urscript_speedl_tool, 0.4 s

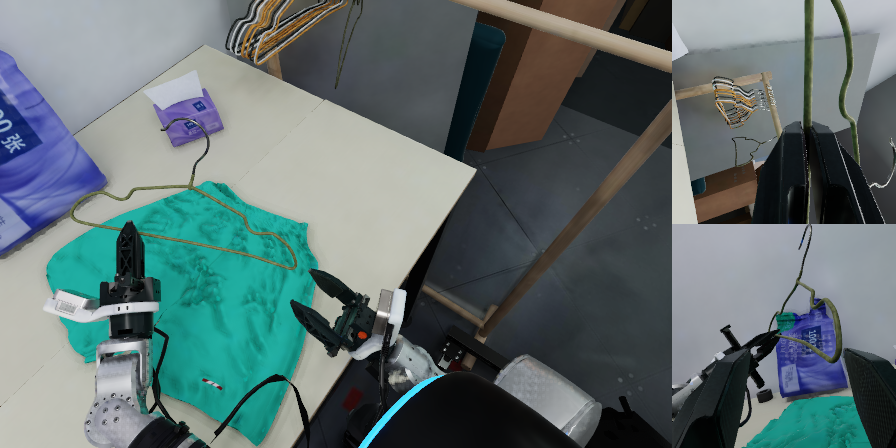R -37 494 221, -77 -47 43, 32 30 90, 52. L -265 461 289, -12 -34 93, 11 -94 -33, 3. Camera 684, 0 84 55, 100 0 0

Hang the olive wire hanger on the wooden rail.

speedl(in_tool([-0.003, 0.008, 0.004, 0.01, 0.03, 0.04]), a=5) # right
rq_move(102) # right
speedl(in_tool([0.001, 0.001, 0.001, -0.01, 0.00, 0.00]), a=5) # left
rq_move(255) # left
